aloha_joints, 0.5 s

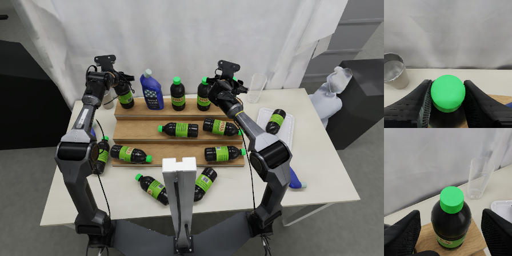R joints 26 104 -99 -52 60 68, 486 -222 336, 75 -37 -55, -44 -90 1, 61. L joints -6 112 -111 5 44 -10, 557 249 318, 75 1 -66, 1 -100 0, 30. Camera -159 -22 976, 56 -4 -83, -6 -100 0
[-0.103, 1.956, -1.932, 0.091, 0.775, -0.167, 0.30, 0.449, 1.810, -1.720, -0.910, 1.041, 1.181, 0.62]

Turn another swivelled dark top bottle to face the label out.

[-0.237, 2.003, -2.092, 0.514, 0.962, -0.739, 0.02, 0.449, 1.810, -1.720, -0.910, 1.041, 1.181, 0.62]
